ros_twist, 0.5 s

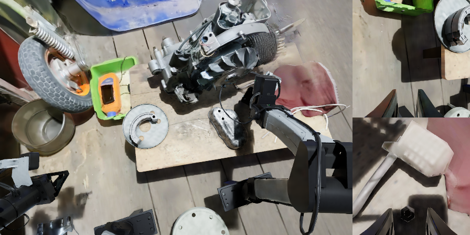R 336 -390 33, 45 -46 -77, -72 -70 -1, 33. L 227 326 174, 40 -40 -83, -12 -92 38, 20. Camera 144 1 750, 26 -7 -96, -28 -96 0

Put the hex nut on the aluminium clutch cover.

right_twist: {linear: {x: 0.006, y: -0.003, z: -0.011}, angular: {x: 0.01, y: 0.01, z: -0.01}}
right_gripper: {position: 0.033}
left_twist: {linear: {x: 0.000, y: 0.000, z: 0.000}, angular: {x: 0.00, y: 0.00, z: 0.00}}
left_gripper: {position: 0.020}
